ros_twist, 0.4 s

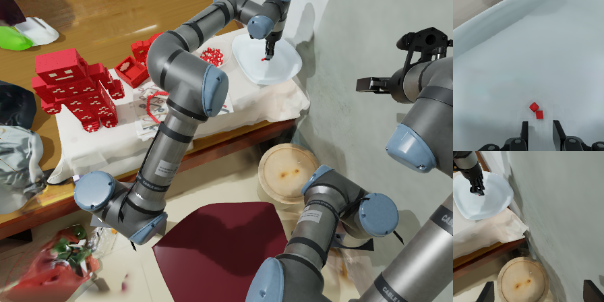R 261 -322 435, 50 0 -87, 0 -100 -1, 88. L 674 -97 34, 0 0 -100, 100 0 0, 28. Camera -172 25 1039, 37 1 -93, 8 -100 2

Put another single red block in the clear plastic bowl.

right_twist: {linear: {x: 0.000, y: 0.000, z: 0.000}, angular: {x: 0.00, y: 0.00, z: 0.00}}
right_gripper: {position: 0.088}
left_twist: {linear: {x: 0.000, y: 0.001, z: -0.001}, angular: {x: 0.00, y: 0.00, z: 0.00}}
left_gripper: {position: 0.028}
